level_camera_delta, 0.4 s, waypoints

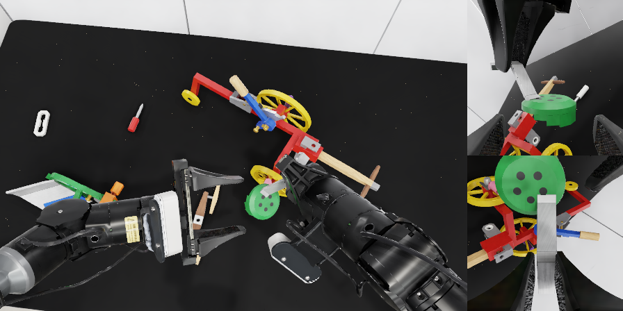R 82 558 186, -32 72 62, -67 -63 39, 14. L 1 596 155, 97 17 19, 7 53 -85, 67. Camera 800, 0 93 36, 100 0 0

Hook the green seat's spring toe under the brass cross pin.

R500498501501500500486 L537507510499500499501
